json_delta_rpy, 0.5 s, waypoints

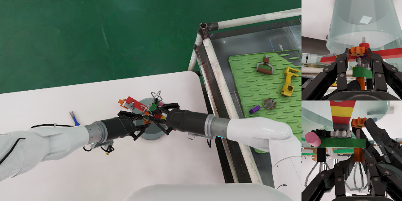R 538 4 201, 32 81 -50, -93 37 1, 14. L 534 22 143, 40 -58 -71, 82 57 -1, 33. Camera 235 -3 1037, 40 1 -92, 2 -100 0

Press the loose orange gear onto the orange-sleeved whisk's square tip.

{"right": {"position": {"x": -0.6, "y": -0.4, "z": -0.2}, "rotation": {"roll": -0.1, "pitch": 0.0, "yaw": 0.2}, "grip": 0.00}, "left": {"position": {"x": 1.5, "y": -1.1, "z": 1.8}, "rotation": {"roll": 0.5, "pitch": -0.7, "yaw": -0.2}, "grip": 0.00}}
